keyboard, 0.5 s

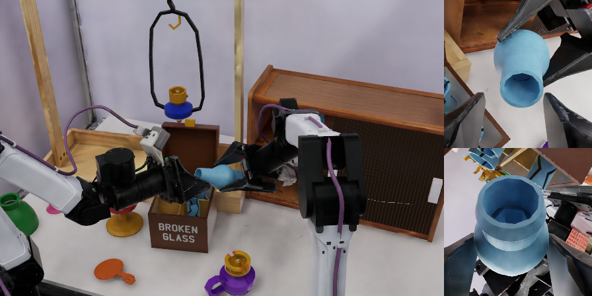R 3 689 918, -67 70 24, 20 48 -85, 59. L -57 682 892, 80 3 60, 57 -34 -75, 49. Camera 884, 0 55 83, 100 0 0

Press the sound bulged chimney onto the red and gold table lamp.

R> x14 L> d5 w4 x1
